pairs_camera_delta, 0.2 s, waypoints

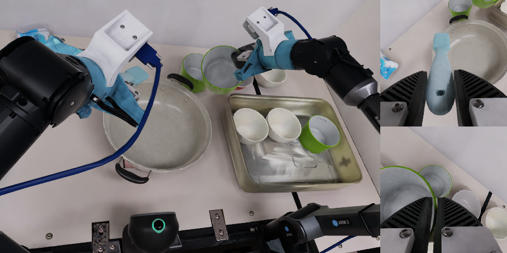R 119 -172 768, -48 -20 85, 74 -61 28, 6. L -125 -73 525, 4 -15 99, 76 65 7, 30. Camera 734, 30 -51 -80

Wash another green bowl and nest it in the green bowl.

R: position x=-37 y=+8 z=-7 rotation rx=+3.8 ry=-2.7 rz=-6.9 grip=-6 | L: position x=+8 y=+11 z=-11 rotation rx=+0.0 ry=+0.2 rz=+6.2 grip=-30
